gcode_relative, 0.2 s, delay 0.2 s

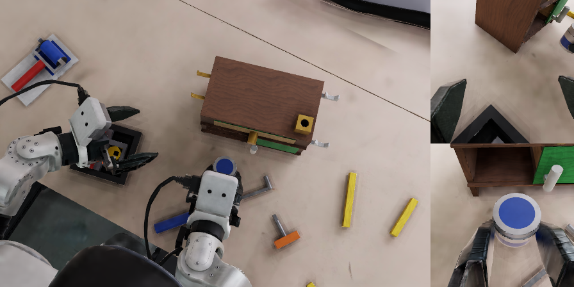R 241 14 48, 80 22 -55, 26 -97 0, 37. L 233 160 53, 68 -62 -39, -55 -79 27, 82. Camera 146 -27 832, 17 10 -98, 50 -87 0

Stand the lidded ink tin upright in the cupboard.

T1 G91 G1 X4.6 Y4.2 Z-0.3 A0.3 B-0.8 C-0.1 S0.0
